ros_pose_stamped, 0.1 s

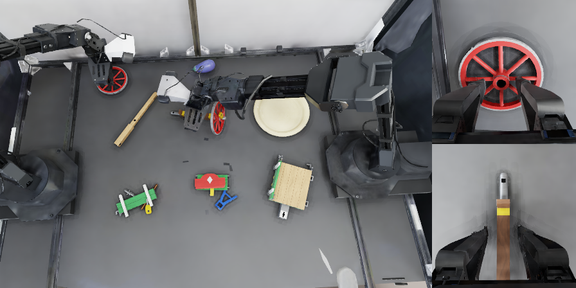R 193 31 26, 13 32 -94, 96 -27 4, 35. L 343 293 27, 0 0 -100, -99 -10 0, 37. Camera -162 -30 810, 31 -1 -95, -6 -100 -1
right_pose: {position: {x: 0.1929, y: 0.0315, z: 0.0260}, orientation: {x: -0.782, y: -0.598, z: -0.151, w: 0.088}}
right_gripper: {position: 0.0352}
left_pose: {position: {x: 0.3434, y: 0.2932, z: 0.0267}, orientation: {x: 0.743, y: -0.669, z: 0.003, w: 0.000}}
left_gripper: {position: 0.0367}

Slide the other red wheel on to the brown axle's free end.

right_pose: {position: {x: 0.1928, y: 0.0316, z: 0.0255}, orientation: {x: -0.783, y: -0.597, z: -0.152, w: 0.088}}
right_gripper: {position: 0.0318}
left_pose: {position: {x: 0.3429, y: 0.2937, z: 0.0268}, orientation: {x: 0.744, y: -0.669, z: 0.003, w: 0.000}}
left_gripper: {position: 0.0332}
